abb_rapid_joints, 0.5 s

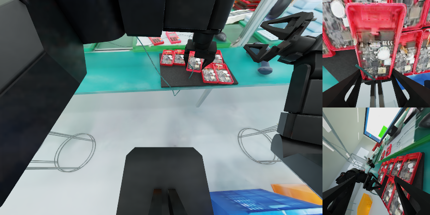R joints -26 38 -10 -96 -110 -10 64, 599 -315 149, 61 79 0, 39 -30 -87, 91. L joints 95 7 -96 74 112 66 -72, 572 -121 48, 3 -3 -100, -23 -97 2, 63. Torso joints 180. Base. Camera 217 25 305, 50 0 -87, 0 -100 0
T_ROB_R: MoveAbsJ [-25.7,38.1,-9.9,-95.5,-110.3,-10.0,64.2], vmax, fine, tool0;
T_ROB_R: g_MoveTo 91.3;
T_ROB_L: MoveAbsJ [94.6,7.5,-96.3,73.7,111.6,66.4,-71.6], vmax, fine, tool0;
T_ROB_L: g_MoveTo 62.9;
Set_torso [180.0];
Set_base [0.0,0.0,0.0];

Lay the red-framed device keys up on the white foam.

T_ROB_R: g_MoveTo 92.1;
T_ROB_L: MoveAbsJ [94.1,3.1,-91.6,69.6,111.1,59.5,-67.9], vmax, fine, tool0;
T_ROB_L: g_MoveTo 40.1;
